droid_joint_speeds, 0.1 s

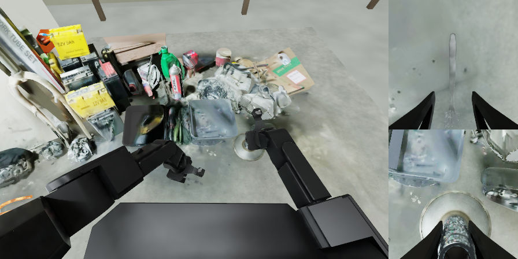R joints -8 14 16 -81 -15 -1 55, 552 -197 180, 49 10 -87, 21 -98 1, 34. L joints 29 -10 -60 49 -22 -57 -16, 444 71 47, -8 -20 -98, -94 33 1, 49. Torso joints 320. Base. Camera 218 24 780, 53 1 -85, 1 -100 0

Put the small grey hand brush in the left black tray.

[0.00, 0.00, 0.00, 0.00, 0.00, 0.00, 0.00, 1.00, 0.02, 0.03, -0.05, -0.11, -0.07, 0.07, 0.13, 0.51, 0.000, 0.000, 0.000, 0.00]
